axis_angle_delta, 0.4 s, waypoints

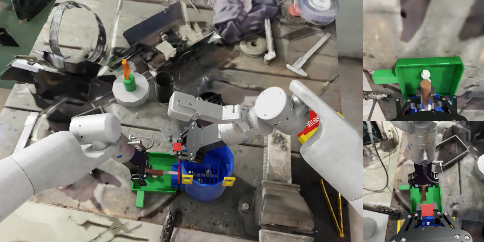R 445 139 212, -8 70 -71, 99 11 0, 18. L 435 223 51, 3 -31 -95, 99 11 0, 16. Camera 169 87 879, 46 7 -89, 16 -99 0

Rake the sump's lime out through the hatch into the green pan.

right position: 0.0 0.0 0.0; gripper: 0.0
left position: -0.1 -0.5 0.0; rotation: 0.37 0.11 -0.92 0.1; gripper: 0.0
